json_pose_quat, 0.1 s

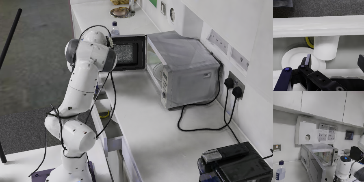R 577 -195 -20, 0 -13 -99, 100 0 0, 88. Camera -1075 4 1201, 77 -21 -60, -26 -96 0
{"arm": {"position": [0.577, -0.195, -0.020], "rotation": [0.045, 0.707, 0.705, -0.047], "gripper": 0.088}}

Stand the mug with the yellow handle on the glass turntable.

{"arm": {"position": [0.578, -0.200, -0.054], "rotation": [0.010, 0.705, 0.709, -0.013], "gripper": 0.087}}
